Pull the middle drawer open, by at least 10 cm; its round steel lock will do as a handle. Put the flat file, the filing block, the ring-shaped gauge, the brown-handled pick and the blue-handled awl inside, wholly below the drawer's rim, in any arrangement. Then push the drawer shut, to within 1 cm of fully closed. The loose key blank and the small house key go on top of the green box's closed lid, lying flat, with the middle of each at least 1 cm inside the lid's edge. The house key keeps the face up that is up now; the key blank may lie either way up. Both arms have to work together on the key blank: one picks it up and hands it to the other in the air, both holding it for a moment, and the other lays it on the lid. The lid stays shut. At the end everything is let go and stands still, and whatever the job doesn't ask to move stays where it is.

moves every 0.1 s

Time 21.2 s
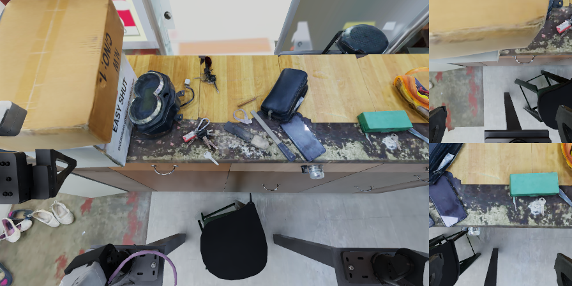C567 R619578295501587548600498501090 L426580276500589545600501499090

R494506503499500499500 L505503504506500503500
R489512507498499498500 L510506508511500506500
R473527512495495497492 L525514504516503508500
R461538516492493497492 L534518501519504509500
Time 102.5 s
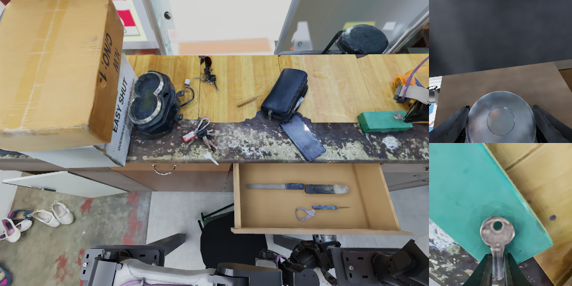C567 R658642330500600499556500583009 L595676235590515542484599499049

R493505503501497502500
R492503502501497502500
R493499504501497502500
R493498503501497502500
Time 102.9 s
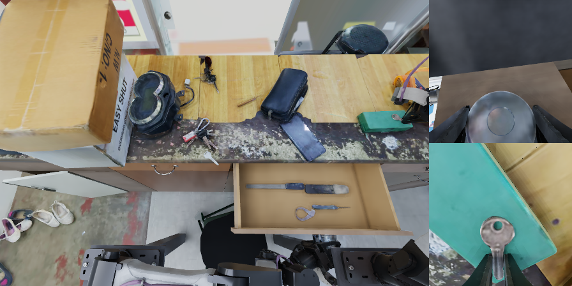C567 R658644330500600499556501583009 L595676235590515542484599499049

R493497503501497502500
R493497503501497502500
R493497503501497502500
R493497503501497502500
R493497503501498502500
R493497503
R495497502
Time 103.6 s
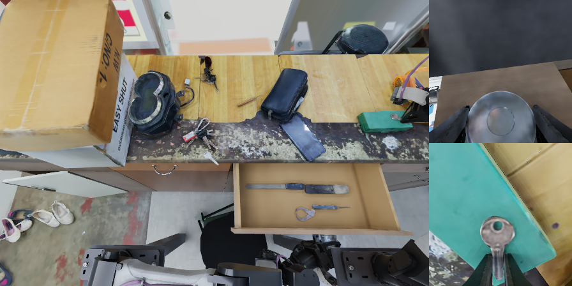C567 R657644331499600500555501584009 L595676235590515542484599499049

R496497501
R497497501
R497497501
R497497501
R497497501
R497497501
R498497501
R498498500
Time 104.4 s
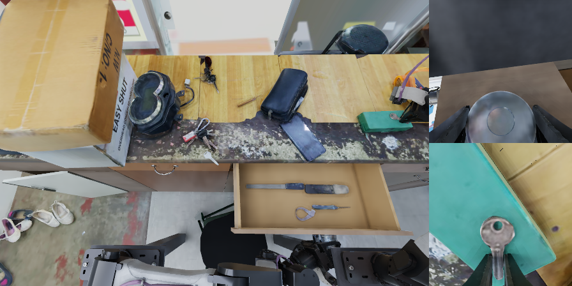C567 R657644331498600500555501584009 L595676235590515542484599499049

R499497500
R499498500
R499498500
R500498500
R499498500
R499498500
R500497500500499500527 L501499500500501499528
R499498500500499500527 L501499500500501499528
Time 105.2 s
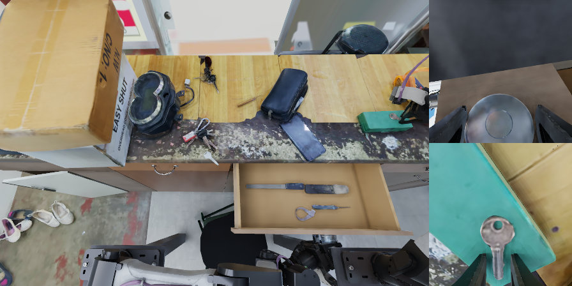C567 R656644331498600500554501584027 L596677234590517540480598503066

R500498500500500500516 L500498501499500498520
R500498500 L498494511497496494500
R500498500 L498491518495494492500
R500498500 L498489520495493491500
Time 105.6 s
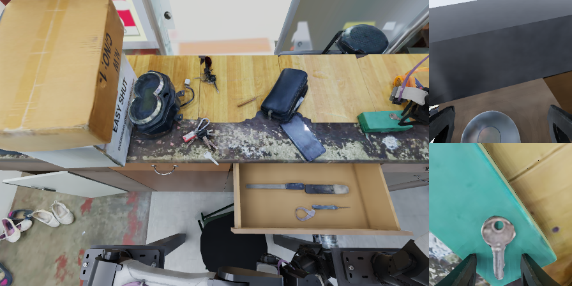C567 R656643331498600500554501584035 L596679230591520536476597507076

R497481495499501501500 L486489518493492490500
R494465490497501503500 L475488515491491490500
R485449499504501506500 L459489510489490490500
R476440509511501509500 L451487506487488488500
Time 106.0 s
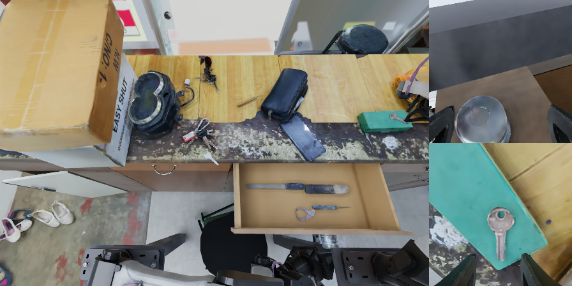C567 R655636331495600501554502584035 L589681227590525535471596506076

R450449504515499516500 L447483509481483486500
R427453500519497522500 L447480515476479484500
R412458492519497526506 L449463525468471487500
R409462495521497527506 L451450532461465490500
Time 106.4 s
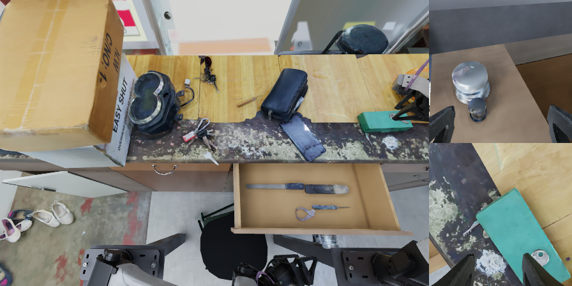C567 R633627327474596510550504587039 L572678225585534540468594488076

R411467498521498528505 L457433534459463491500
R412469498520498528500 L461428533460463491500
R413466499521499529500 L459442534462465495500
R413462500522499529500 L453460535463467500500
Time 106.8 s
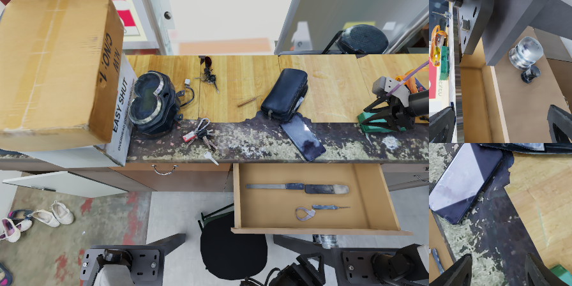C567 R604623322449583520544506590042 L565647227577545545481584449076

R418461500521499528505 L454472543464470501500
R423461500520499526505 L456475552464471501500
R435466500517499522500 L463481564467474499494
R445470498514499519500 L469485569470477497494
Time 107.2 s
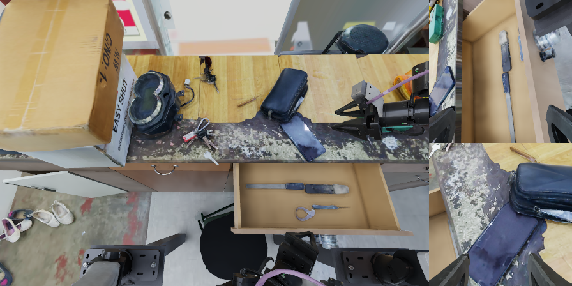C567 R580617317431567526539504592047 L555631240568559543494564423072

R462476498511499514500 L473498577474479497492
R474481497508499510500 L475507583476482497495
R486483500506500507500 L476513588478482498492
R493484502506501505500 L477512589479483497495
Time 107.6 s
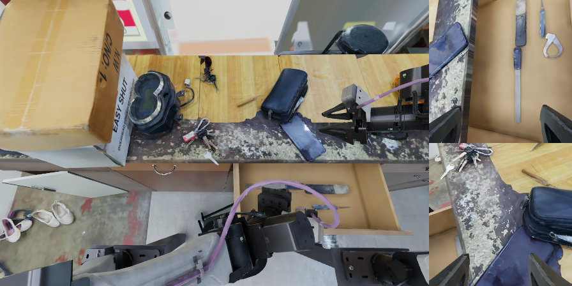C567 R572616315425561527537505593047 L545631266560570540506545411062

R497484503506501504500 L480507589480483495492
R498485502505501503500 L482509589481484495495
R498485502505501503500 L479517589480484498492
R499485502505501502500 L476523587479484500495
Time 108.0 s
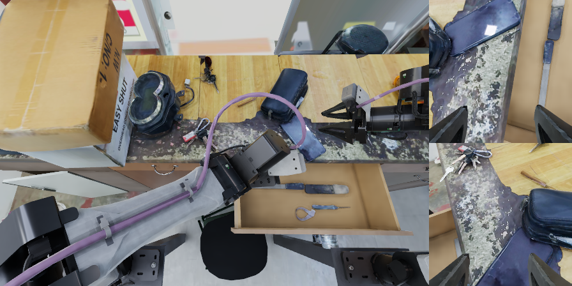C567 R572616315425560527538505593047 L539628291557573536519531407054

R499485502505500502500 L473525586478483501492
R499485501505500502500 L472525585478483501494
R499485501505500502500 L471526585478483501492
R499485501505500502500 L469528584478483502495
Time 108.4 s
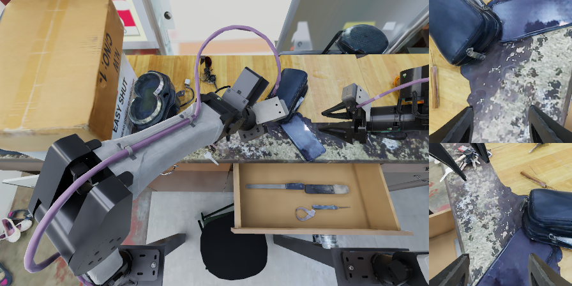C567 R572616315425560528538505593047 L532628323553580529533512406043

R499485501505500502500 L470529578480483502494
R499485502505500502500 L472529572482484502500
R499487502505500502500 L481536561488486500500
R499492502503501502500 L490543556493488499500
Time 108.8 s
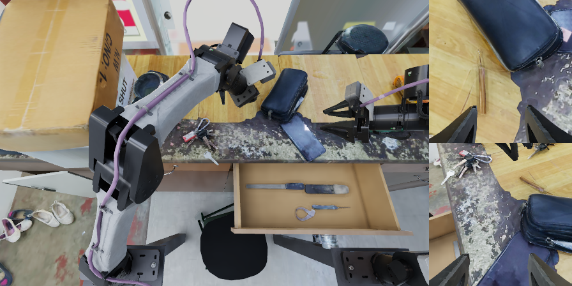C567 R571613315424558529537502593047 L528627346552581526542503409039

R500495502 L492550539494490500500
R500496502 L494552529495491501500
R500497501 L491544519495491501500
R500497501 L490533518497491500500
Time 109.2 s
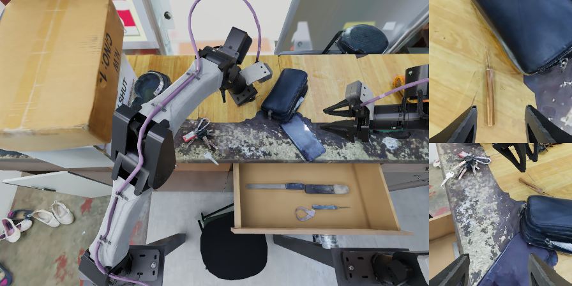C567 R571613315424558529538502593047 L528635349550583524542500409039

R500497501 L491526519499491499500
R500497501 L491524519499491499500
R500497500 L491524520499491499500
R500497500 L491524520499491499500
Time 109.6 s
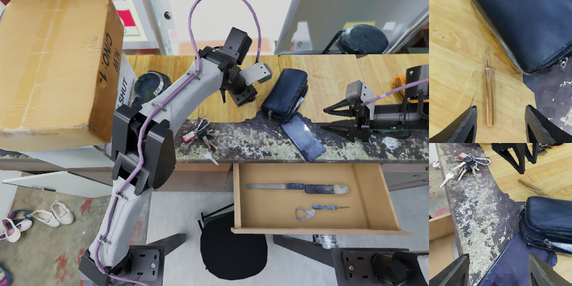C567 R571613315424557530538502593047 L528635349550583524542500409039

L491524520499491499500
L491525519499491499500
L490525519499491499500
L492524517499492499500
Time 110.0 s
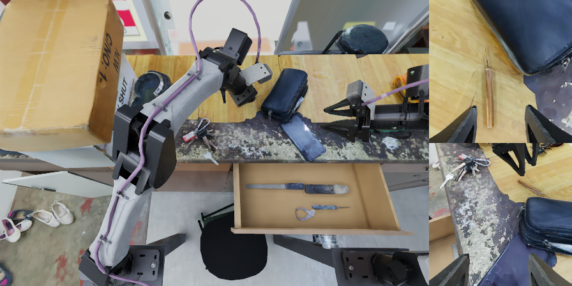C567 R571612315424557530538502592047 L529636350551583524542500409039

L492521517500492499500
L492521516500492500500
L492522516499492500500
L492522515499492500500
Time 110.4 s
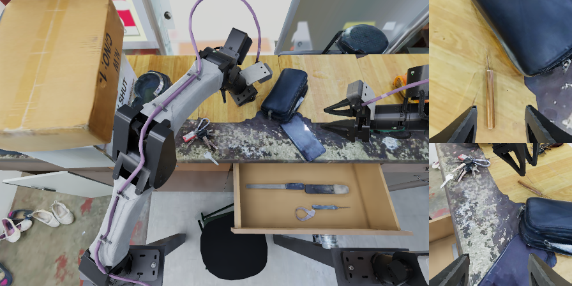C567 R571612315424557530538502592047 L529636350551583524543500410039

L492522515499492500500
L491521516499493500500
L491521515499493500500
L492521515499493500500
L491521515499493500500
L491521515499493500500
L491521515499493500500
L491521515499493500500
L491521515499493500500
L492518514500493500500
L495510511501495500500
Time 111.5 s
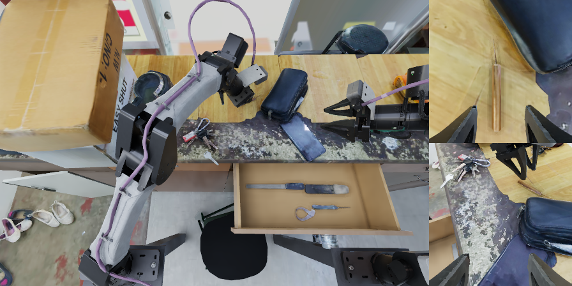C567 R571612315424557531538502592047 L527641352550583524546498411039

L499502507502497500500
L500500503
L500501502
hold
